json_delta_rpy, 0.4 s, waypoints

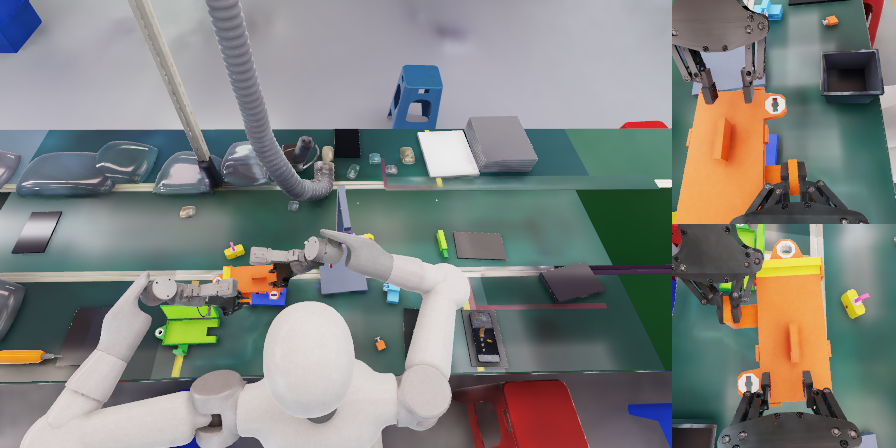R 363 139 255, 10 61 -78, 99 4 16, 32. L 301 225 223, 15 -69 -71, -99 -6 -15, 8. Camera -97 -16 1244, 55 -3 -84, -4 -100 2

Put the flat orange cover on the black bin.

{"right": {"position": {"x": 10.2, "y": 24.1, "z": 15.4}, "rotation": {"roll": -4.3, "pitch": 0.4, "yaw": 0.3}, "grip": 0.45}, "left": {"position": {"x": -0.2, "y": 0.0, "z": -0.2}, "grip": 0.00}}
